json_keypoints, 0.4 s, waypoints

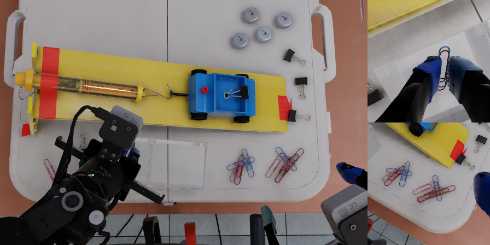R 195 -175 142, 69 37 -62, 49 -87 3, 99. L 252 65 42, 42 -21 -88, -48 -88 -1, 9. Camera 204 -35 638, 16 3 -99, 1 -100 -2
{"right": {"points": [111.7, -220.3, 216.5, 165.6, -123.8, 140.9, 224.1, -227.0, 143.9]}, "left": {"points": [201.8, 90.9, 148.4, 245.0, 52.8, 42.2, 258.7, 78.0, 42.6]}}

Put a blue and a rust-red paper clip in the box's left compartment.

{"right": {"points": [111.7, -220.3, 216.5, 165.6, -123.8, 140.9, 224.0, -227.0, 143.9]}, "left": {"points": [198.1, 89.4, 142.5, 241.6, 52.1, 36.2, 254.1, 74.7, 36.6]}}
